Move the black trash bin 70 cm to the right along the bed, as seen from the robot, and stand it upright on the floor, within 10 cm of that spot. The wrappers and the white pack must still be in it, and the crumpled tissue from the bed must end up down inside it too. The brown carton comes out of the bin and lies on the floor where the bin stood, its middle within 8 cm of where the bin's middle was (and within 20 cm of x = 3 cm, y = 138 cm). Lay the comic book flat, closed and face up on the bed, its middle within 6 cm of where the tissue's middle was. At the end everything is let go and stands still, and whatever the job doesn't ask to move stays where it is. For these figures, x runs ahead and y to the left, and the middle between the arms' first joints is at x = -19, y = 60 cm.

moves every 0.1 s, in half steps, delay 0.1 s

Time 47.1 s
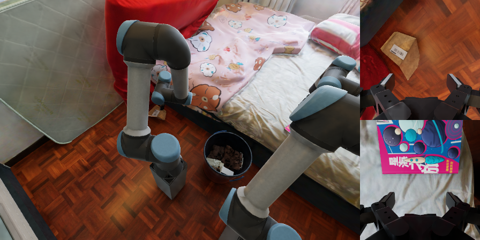C555 R671687401500600501417501444085 L463741448481598509517512402085

hold
hold
hold
hold
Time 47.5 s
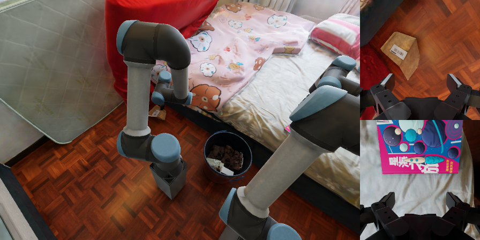C555 R671687401500600501417501444085 L463741448481598509517512402085

hold
hold
hold
hold
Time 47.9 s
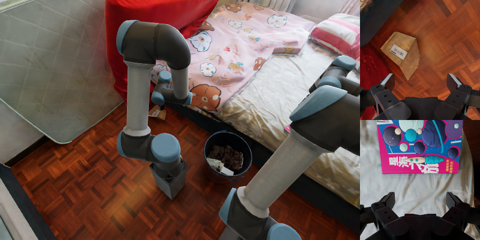C555 R671687401500600501417501444085 L463741448481598509517512402085

hold
hold
hold
hold
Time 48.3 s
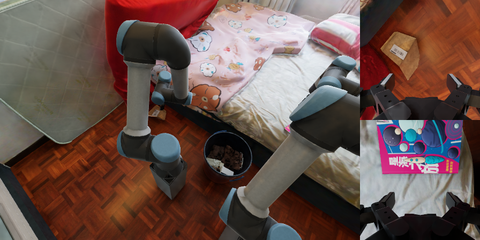C555 R671687401500600501417501444085 L463741448481598509517512402085

done
